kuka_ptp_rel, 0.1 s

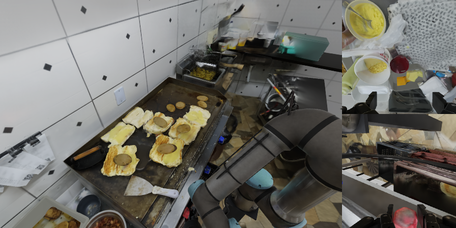R joints 147 -85 130 -113 -126 57, 203 -247 78, 33 -56 -76, 0 80 -60, 42. L joints 73 -126 111 -104 -81 -16, 377 575 431, 51 0 -86, -3 100 -1, 87. Camera 147 8 904, 40 -64 -65, -85 -53 1

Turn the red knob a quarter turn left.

R: PTP_REL {A1 0.67, A2 2.02, A3 -1.70, A4 3.60, A5 -1.07, A6 2.05}
